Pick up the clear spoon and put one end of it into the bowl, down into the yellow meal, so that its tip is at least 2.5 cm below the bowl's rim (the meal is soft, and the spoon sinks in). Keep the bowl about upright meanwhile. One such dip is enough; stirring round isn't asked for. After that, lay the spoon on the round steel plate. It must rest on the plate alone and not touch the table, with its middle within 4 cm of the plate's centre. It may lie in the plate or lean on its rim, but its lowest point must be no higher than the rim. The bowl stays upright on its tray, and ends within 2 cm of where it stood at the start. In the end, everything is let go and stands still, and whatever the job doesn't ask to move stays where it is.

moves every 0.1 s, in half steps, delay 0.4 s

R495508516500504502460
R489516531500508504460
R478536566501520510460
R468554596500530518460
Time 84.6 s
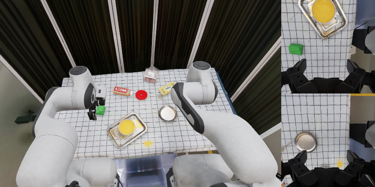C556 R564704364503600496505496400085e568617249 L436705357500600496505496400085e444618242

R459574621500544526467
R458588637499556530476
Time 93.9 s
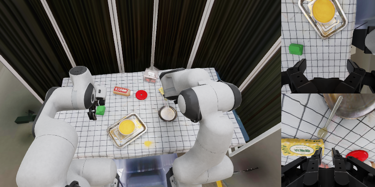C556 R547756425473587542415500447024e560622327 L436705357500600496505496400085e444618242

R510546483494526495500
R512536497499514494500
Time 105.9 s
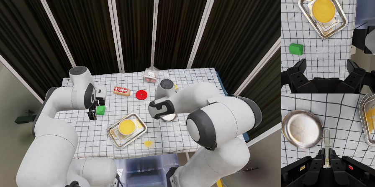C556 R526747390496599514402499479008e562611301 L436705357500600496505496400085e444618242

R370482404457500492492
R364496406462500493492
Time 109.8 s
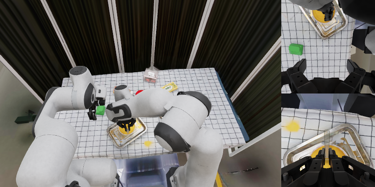C556 R477756352507594466402500481008e534620306 L436705357500600496505496400085e444618242

R507428485
R516398475
R557388489504494498492
R596390504510490497492
R638424528520482500492
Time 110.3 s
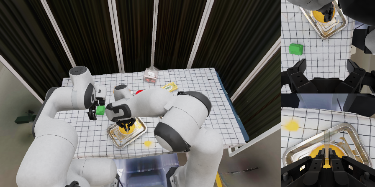C556 R476755353506594466402499481008e535619305 L436705357500600496505496400085e444618242

R665460541526476504492
R677490548531466509492
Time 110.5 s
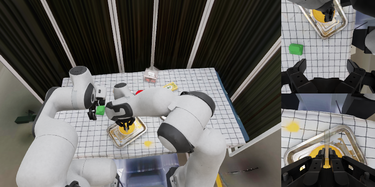C556 R476749352505594466402498480008e538617304 L436705357500600496505496400085e444618242

R674508549537458515492
R668514549538452519492
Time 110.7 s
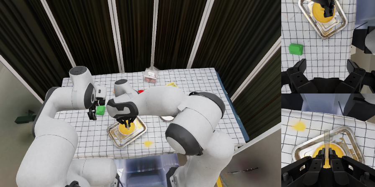C556 R480742355506595470403499476008e545615302 L436705357500600496505496400085e444618242

R661514546540450524492
R657514544540448528492
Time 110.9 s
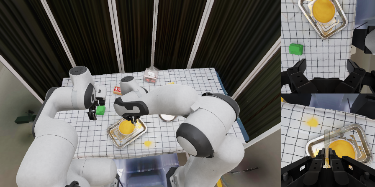C556 R491739360508597477404500471008e553612299 L436705357500600496505496400085e444618242

R653512543539446532492
R647518541535446533492
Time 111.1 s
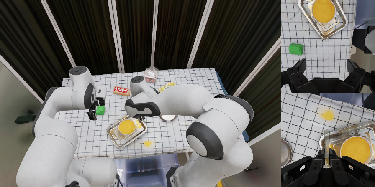C556 R504740367507599487408501461008e560611297 L436705357500600496505496400085e444618242

R641522540533448535492
R629544539529452533492
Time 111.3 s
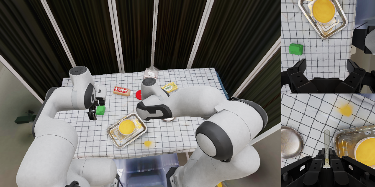C556 R516742373503600498413502450008e567610295 L436705357500600496505496400085e444618242

R611564536525456532492
R574592525520462528492
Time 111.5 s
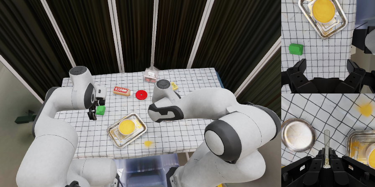C556 R528743379496600508420501440008e574610293 L436705357500600496505496400085e444618242

R547618516514466525492e603562625
R522626506508474519492e591566632
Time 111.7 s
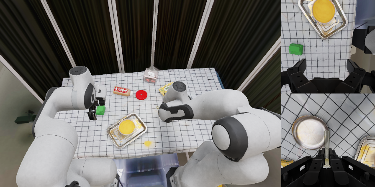C556 R541745385487598515428501431008e580611292 L436705357500600496505496400085e444618242

R508630499505480516492e581572636
R499624490499484512492e567568624
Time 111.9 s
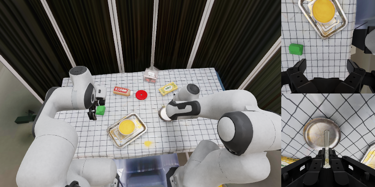C556 R551747388480596520434502425008e585612295 L436705357500600496505496400085e444618242

R489614483497488510492e555564611
R478594478493492509492e543554588
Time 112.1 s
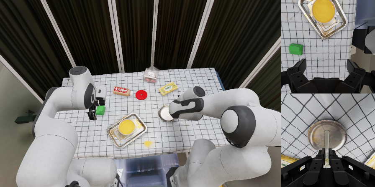C556 R555751390475594523438503422008e589614300 L436705357500600496505496400085e444618242

R470568479493494509492
R467544483495496510492
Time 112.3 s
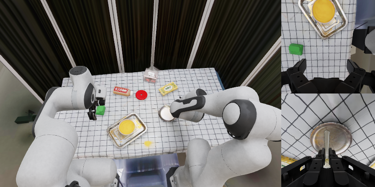C556 R557757392473593525441504420008e593617306 L436705357500600496505496400085e444618242

R471530485495496508492
R473524484495496508492
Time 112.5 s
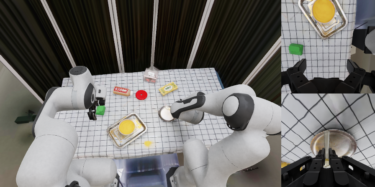C556 R559762392472593525442505419008e595619311 L436705357500600496505496400085e444618242

R475524482495496508492
R473524482493498507492
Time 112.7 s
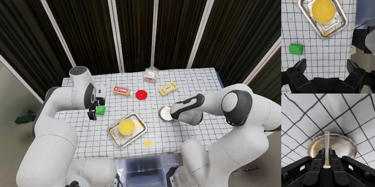C556 R558767391471593524443504418008e597622316 L436705357500600496505496400085e444618242

R474524480493498507492
R474524480493498507492
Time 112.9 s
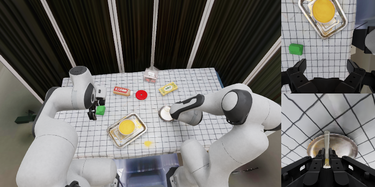C556 R558768392471593524443504418008e597623317 L436705357500600496505496400085e444618242

R472524479493498507492
R472524479493498507492
